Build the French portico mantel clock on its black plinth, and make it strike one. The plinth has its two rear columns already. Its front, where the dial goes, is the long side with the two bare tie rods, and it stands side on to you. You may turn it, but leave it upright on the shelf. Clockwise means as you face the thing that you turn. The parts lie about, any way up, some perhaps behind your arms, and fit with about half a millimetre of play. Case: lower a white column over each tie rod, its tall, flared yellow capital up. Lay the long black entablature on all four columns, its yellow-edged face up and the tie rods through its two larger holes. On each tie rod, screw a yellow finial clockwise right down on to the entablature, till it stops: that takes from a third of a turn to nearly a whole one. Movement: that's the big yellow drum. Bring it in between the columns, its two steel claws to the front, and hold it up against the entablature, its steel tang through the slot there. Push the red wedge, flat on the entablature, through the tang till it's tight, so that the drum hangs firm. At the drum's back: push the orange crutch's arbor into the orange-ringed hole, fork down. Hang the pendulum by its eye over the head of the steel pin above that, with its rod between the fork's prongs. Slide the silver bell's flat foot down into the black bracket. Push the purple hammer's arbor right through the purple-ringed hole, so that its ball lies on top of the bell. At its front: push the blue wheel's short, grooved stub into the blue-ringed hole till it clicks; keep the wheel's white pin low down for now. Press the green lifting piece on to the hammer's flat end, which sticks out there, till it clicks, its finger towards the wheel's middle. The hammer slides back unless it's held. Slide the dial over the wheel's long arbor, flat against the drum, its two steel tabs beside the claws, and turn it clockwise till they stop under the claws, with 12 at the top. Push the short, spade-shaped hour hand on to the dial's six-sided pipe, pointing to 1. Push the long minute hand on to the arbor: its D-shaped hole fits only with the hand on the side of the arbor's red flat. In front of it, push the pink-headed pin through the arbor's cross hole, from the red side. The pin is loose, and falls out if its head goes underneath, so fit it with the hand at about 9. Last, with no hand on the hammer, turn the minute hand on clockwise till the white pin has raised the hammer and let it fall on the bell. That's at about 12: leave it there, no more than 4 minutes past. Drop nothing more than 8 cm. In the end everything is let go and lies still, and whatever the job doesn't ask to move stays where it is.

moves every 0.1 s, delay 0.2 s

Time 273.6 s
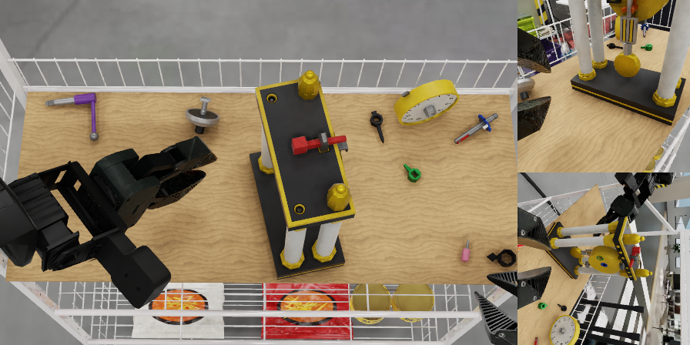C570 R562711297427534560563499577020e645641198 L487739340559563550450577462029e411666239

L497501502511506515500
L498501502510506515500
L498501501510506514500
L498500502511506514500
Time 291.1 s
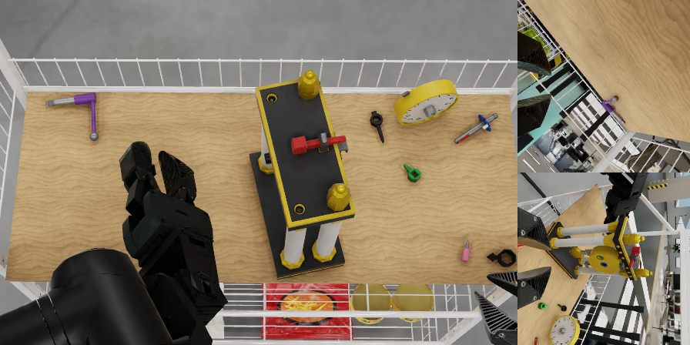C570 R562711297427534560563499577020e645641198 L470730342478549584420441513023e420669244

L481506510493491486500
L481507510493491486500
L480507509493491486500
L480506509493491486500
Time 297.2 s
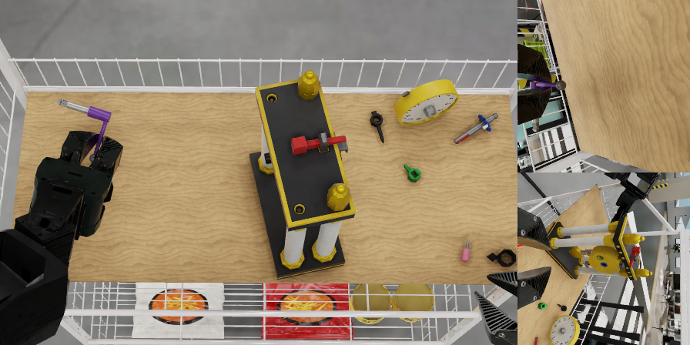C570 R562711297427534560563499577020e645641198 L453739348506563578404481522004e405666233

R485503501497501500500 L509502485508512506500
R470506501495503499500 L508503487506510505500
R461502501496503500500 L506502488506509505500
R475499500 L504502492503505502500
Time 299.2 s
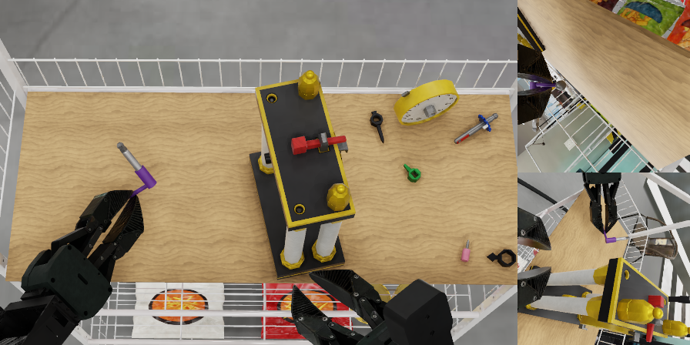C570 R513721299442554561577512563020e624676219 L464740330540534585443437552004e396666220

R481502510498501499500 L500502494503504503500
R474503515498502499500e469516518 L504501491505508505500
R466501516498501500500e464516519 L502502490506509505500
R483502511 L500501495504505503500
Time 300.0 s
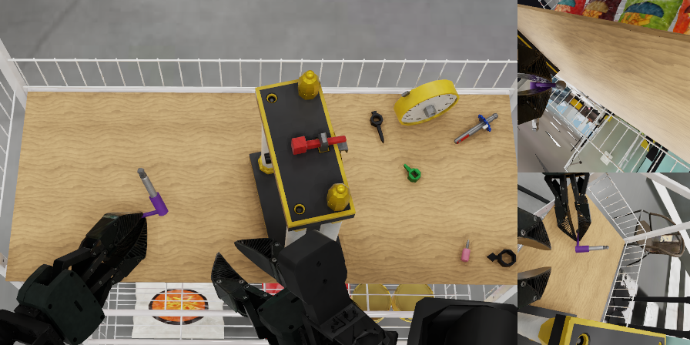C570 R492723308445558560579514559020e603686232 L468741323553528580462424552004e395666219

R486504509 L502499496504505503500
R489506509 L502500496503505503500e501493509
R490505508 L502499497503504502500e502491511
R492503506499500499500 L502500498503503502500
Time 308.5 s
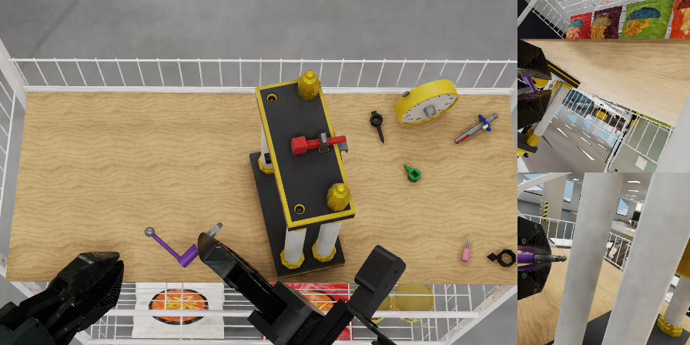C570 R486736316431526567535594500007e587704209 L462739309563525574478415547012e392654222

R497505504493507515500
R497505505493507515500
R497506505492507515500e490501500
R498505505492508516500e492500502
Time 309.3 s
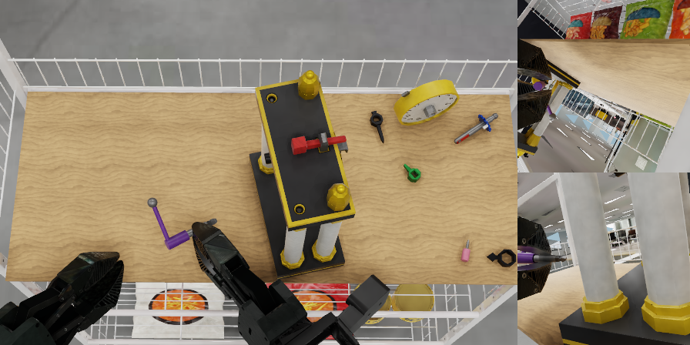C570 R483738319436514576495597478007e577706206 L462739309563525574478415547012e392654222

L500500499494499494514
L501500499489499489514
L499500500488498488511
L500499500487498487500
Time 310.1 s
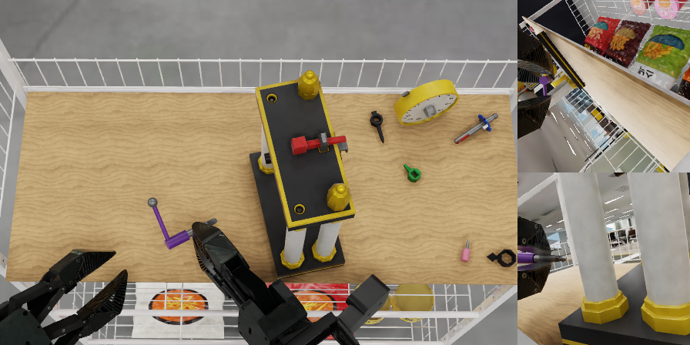C570 R483738319436514576495597478007e577706206 L463738308567525570456438565026e392656222

L501500498487498487500
L501501498487498487500
L501502498487498488500
L501501498487498487500
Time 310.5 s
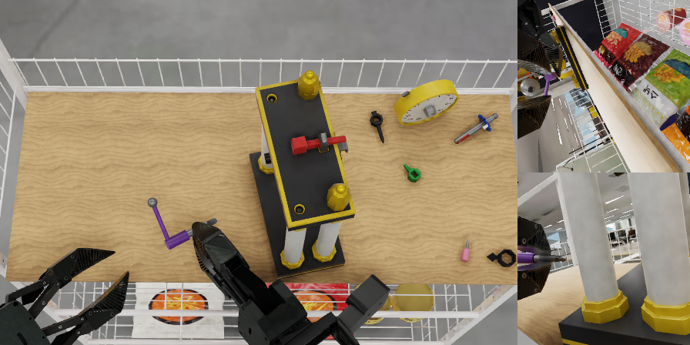C570 R483738319436514576495597478007e577706206 L463737307570524567443462573026e393658222

L502500497488498487500
L502501497488498487500
L503500498487498487500
L504500498487498487500
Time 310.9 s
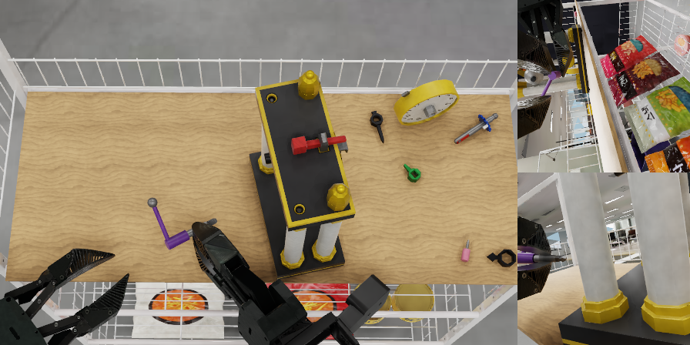C570 R483738319436514576495597478007e577706206 L463738307572523565436488576026e394660221

L503499498487498487500
L502500497487498487500
L502499498487498487500
L502499498487498487500
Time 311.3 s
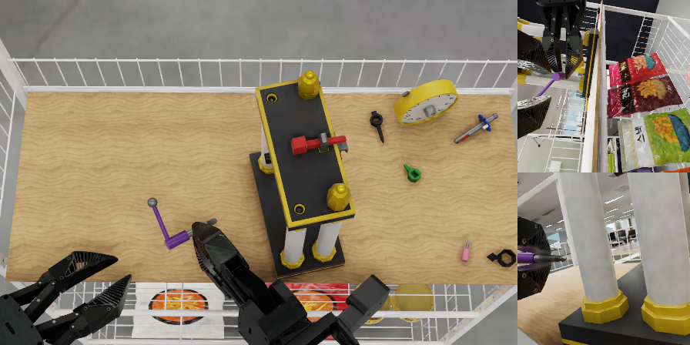C570 R483738319436514576495597478007e577706206 L464737306575520563434516573026e394661220

L501498499487498486500
L502499498487498486500
L502499498487498487500
L502499498487498487500
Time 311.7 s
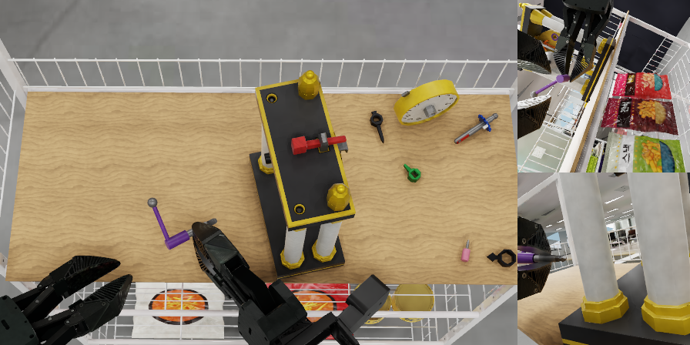C570 R483738319436514576495597478007e577706206 L464737306577516562438543566026e393661219

L501498499487498487500
L502499499487498487500
L502499500488497487500
L503499499487498487500
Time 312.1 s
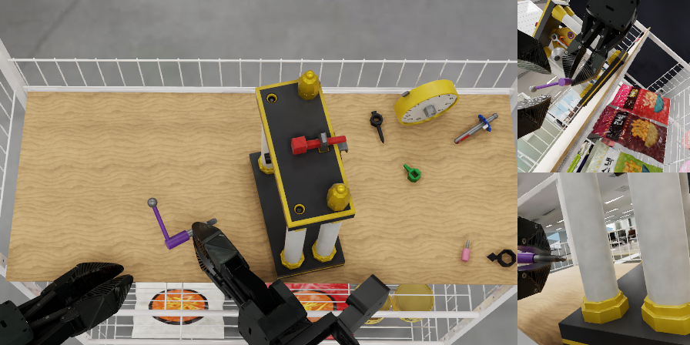C570 R483738319436514576495597478007e577706206 L464736305578512561448567553026e393661219

L506500501492499492500
L506500505497499497500
L507501506
L506502505498500499500
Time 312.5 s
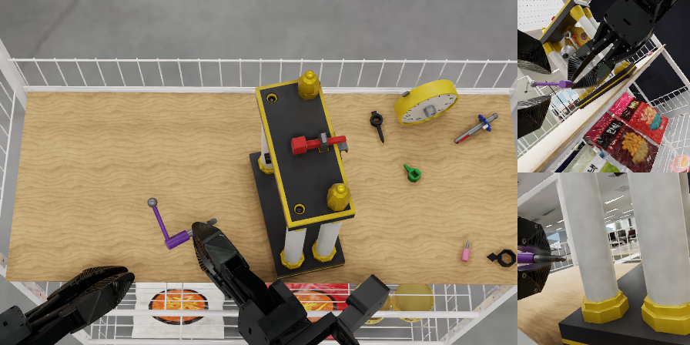C570 R483738319436514576495597478007e577706206 L466736305578509562457580542026e393661219

L506501506498500498500
L506500506
L503500504
L500501502
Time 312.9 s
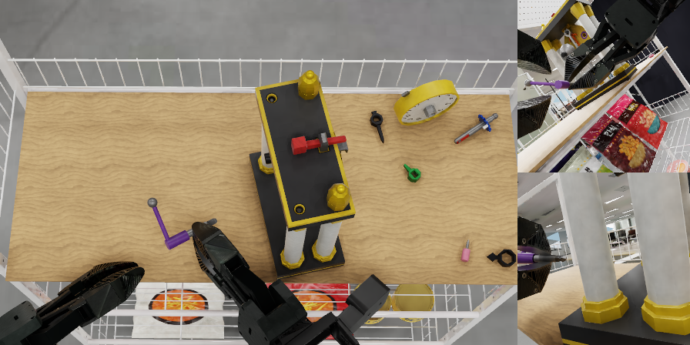C570 R483738319436514576495597478007e577706206 L468736307578509562459582540026e394662221

hold
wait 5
L508501505
L514501509499499500500
L513500508
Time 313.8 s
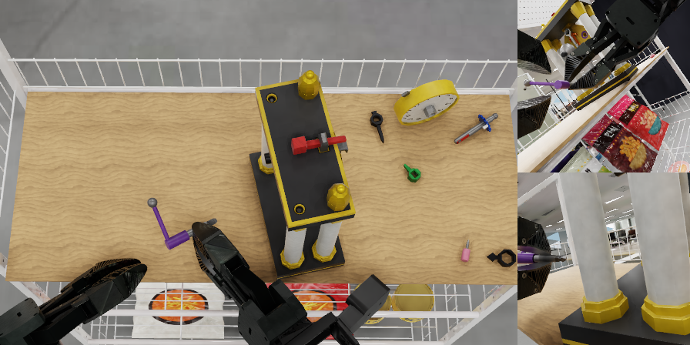C570 R483738319436514576495597478007e577706206 L469737308578509562459582539026e395663222

L510499507
L509500507
L507500507
L504500505
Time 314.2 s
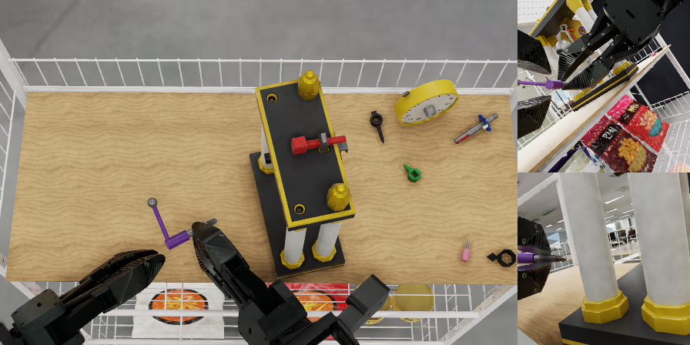C570 R483738319436514576495597478007e577706206 L474737311578509562459583538026e397664224

L504500504
L505500504
L504499504
L503500504
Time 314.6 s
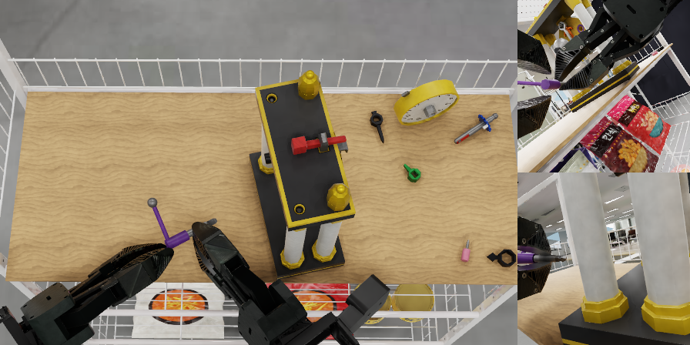C570 R483738319436514576495597478007e577706206 L476738313578509562459583538026e399665226

L503500503
L502499502
L501499502
L501499502500500500481
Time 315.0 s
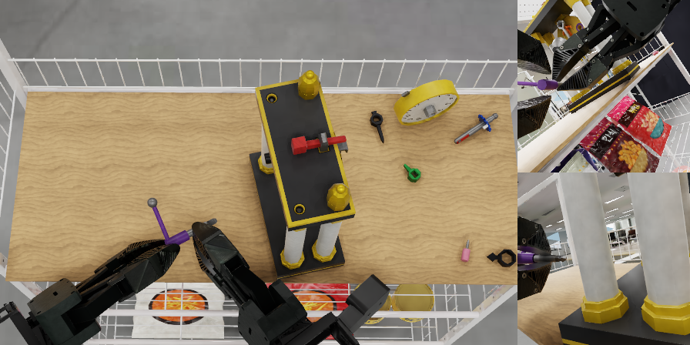C570 R483738319436514576495597478007e577706206 L478738314578509562459583539026e400666227

L501499501500500500481
L500499501500500500486
L500499501500500500495
L500499501500500500495
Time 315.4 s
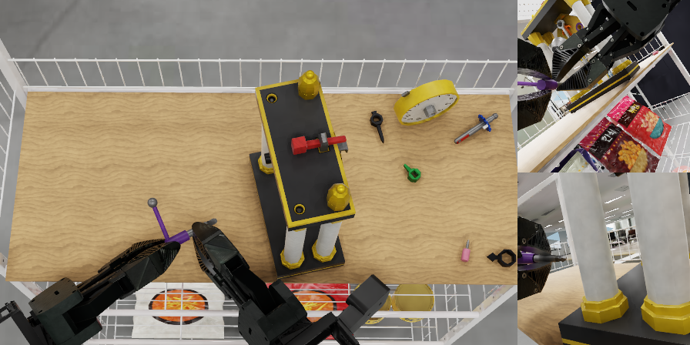C570 R483739319436514576495597478007e577706206 L478738314578509562459583538013e400666227

L500499501500500500495
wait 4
R499500499500500500509
R499500499500500500509
R500500499500500500507
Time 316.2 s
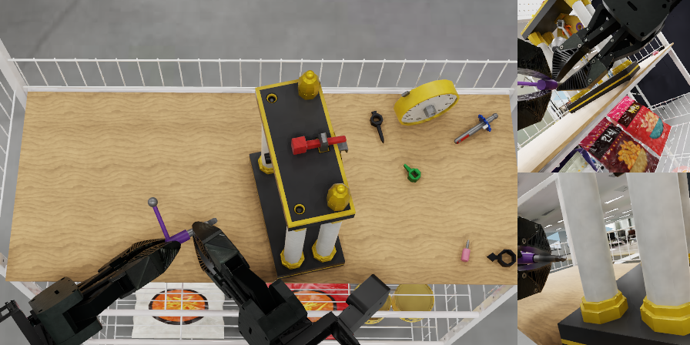C570 R483738320436514576495597478007e577706206 L478738314578509562459583538013e400666227

R500501500
hold
hold
hold
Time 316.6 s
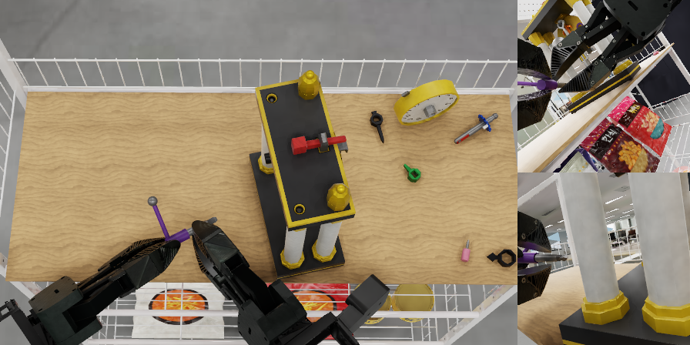C570 R483738319436514576495597478015e577706206 L478737315578509562459583538013e400665227

R502499497
R505499494
R510499489
R512499487e520499493
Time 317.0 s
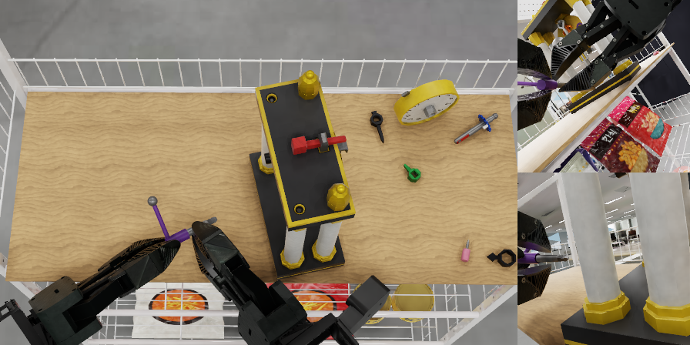C570 R483738319436513575495597478015e578706205 L478737315578509562459583538013e400665227

R511499488e520498495
R506498489
R504498492
R505500493
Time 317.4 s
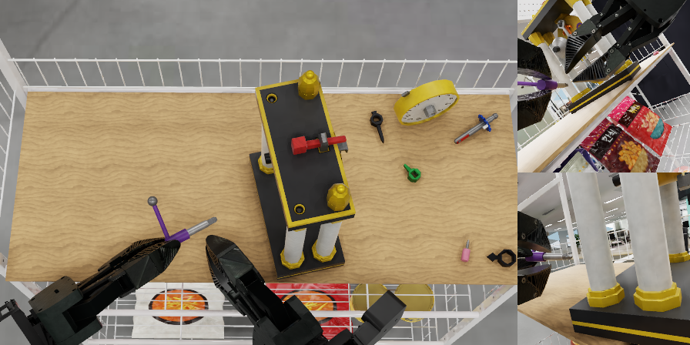C570 R488738314436514576495597478015e584706203 L478737314578509562459583538013e400665227

R506499494
R506499494
R506500495e510498499
R506500495e511497500
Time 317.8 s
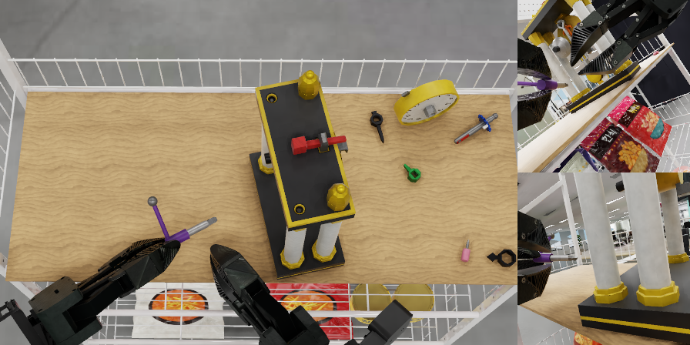C570 R489737312436513575495597478015e586706201 L478737314578509562459583538013e400666227

R503499496
R500498499
hold
hold
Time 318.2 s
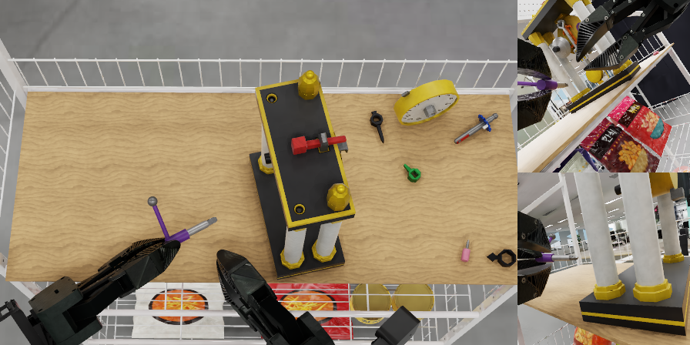C570 R491737310436514576495597478015e590705200 L478737314578509562459583538013e400665227

hold
R514494498503498496500 L506492501498503497490
R528488495507496492500 L512484502496507495490
R534486496508497491500 L514478506497508494490
R532485495507497491500 L514478507496508494490
R531485494507496490500 L515480505495508494490
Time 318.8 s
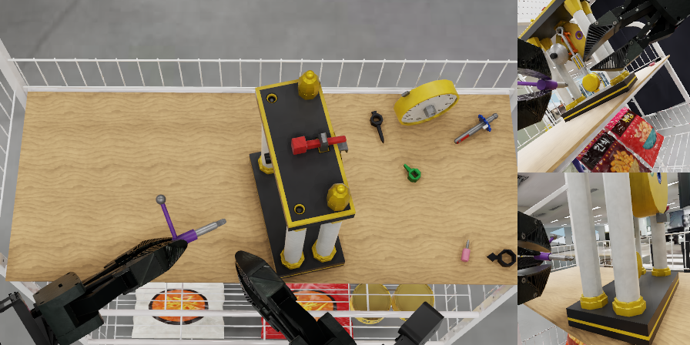C570 R498734309434514574503599484015e597703200 L481734314582508557466586537013e400664229

R532485495508496491500 L514479506496507494490
R531485495508496491500 L515480505496508494490
R532486495508496490500 L514480505496508494490
R532484496508496491500e525482492 L513480507496508494490
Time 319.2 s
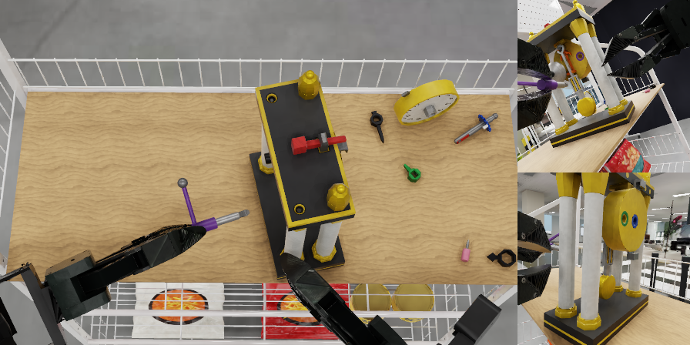C570 R511728307432514572516599496015e611696198 L488726315589503546479592534013e403661233

R532485495507496491500e524481491 L515483506497507495490
R533485495507497491500 L516485507497505496490
R532485496508497491500 L516487505497505496490
R531486495508496490500 L519491506499503497490
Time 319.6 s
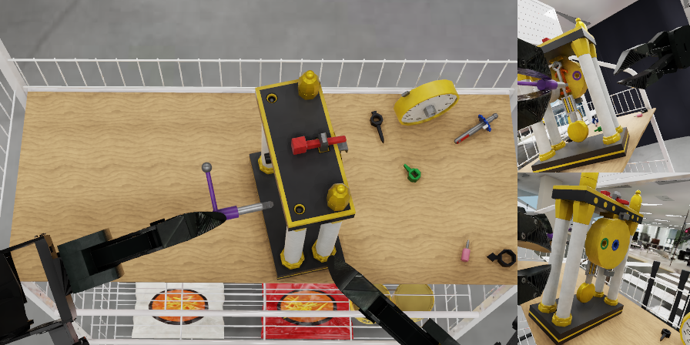C570 R525722306430516570529595508015e622687196 L494719317593498536490595530013e408660239

R532486494509495489500 L523495507
R527488495508496491500 L521498504
R524492495508496489500 L511499501
R523493493510495487500 L503500500
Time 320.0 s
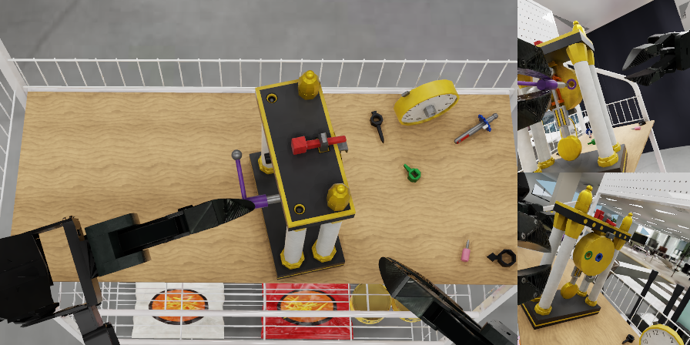C570 R538716304428517568541588522015e632676195 L502716320594496533494596529013e412661243

R522493493511494486500
R519496492511494486500
R519495493511495486500
R519496493510495486500
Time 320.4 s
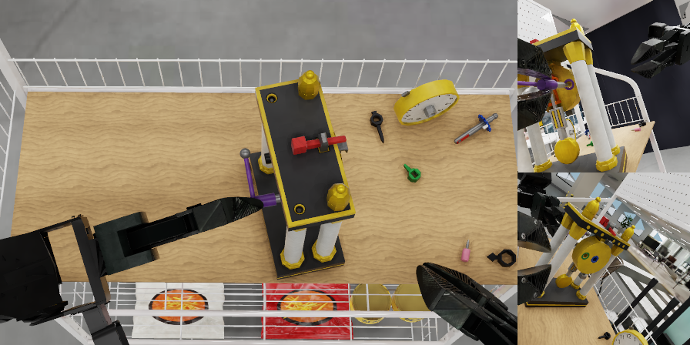C570 R547714302426520565554575539015e638665195 L503716320594496533494596529013e413661243

R517496493510494488500
R514497494508495490500
R513499496506497491500
R507499497504498495500
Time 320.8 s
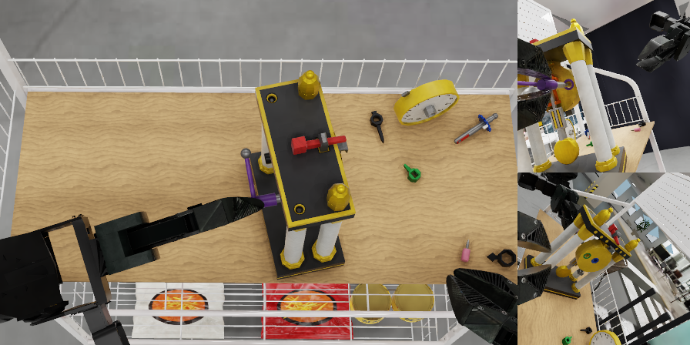C570 R555712299425523562562557554015e642655195 L504716320594496533494596529013e413661243

R504499497503498496500
R506499497503498495500
R507498497504498495500
R506499497504498495500
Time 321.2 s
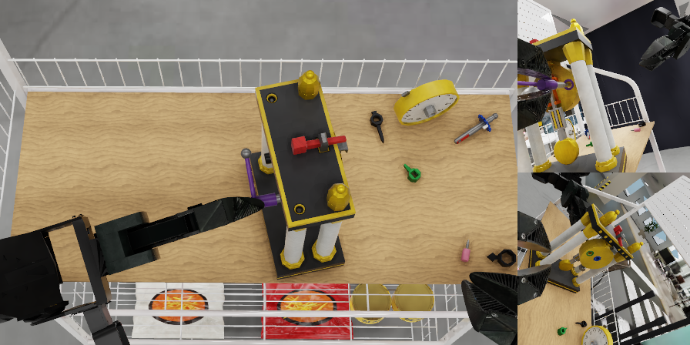C570 R558711298425526561565548559015e644650195 L504716320594496533494596529013e413661243

R506500497504498495500
R505500497503498496500
R503501498
hold
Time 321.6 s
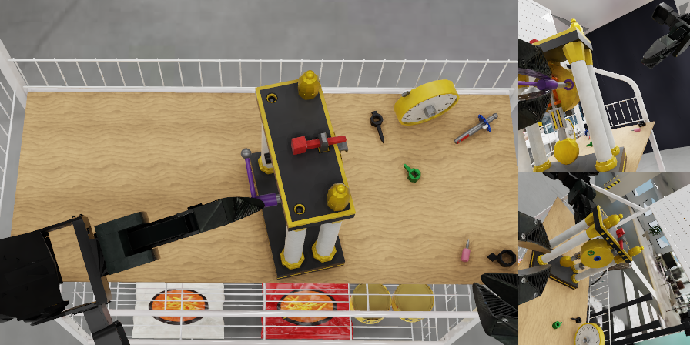C570 R561710297425527561566540564015e644646196 L504716320594496533494596529013e413661243

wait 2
L502499500
L503499500
L505499500
L507500501
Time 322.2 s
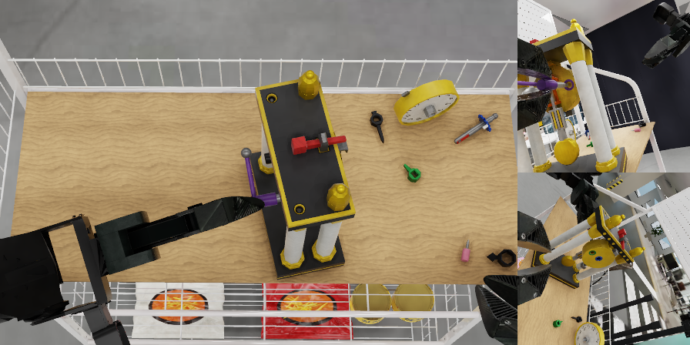C570 R561711297425527561566539564015e644645196 L504716320594496533495596529013e413661243

L507500501
L506500501
L506500502
L507500501
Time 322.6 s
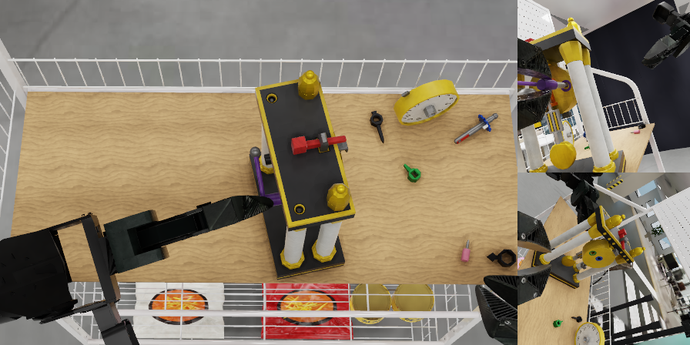C570 R561711297425527561566538564015e644645196 L506716320594495533495596529013e414662244

L506501501
L507501501
L506500501
L506500501
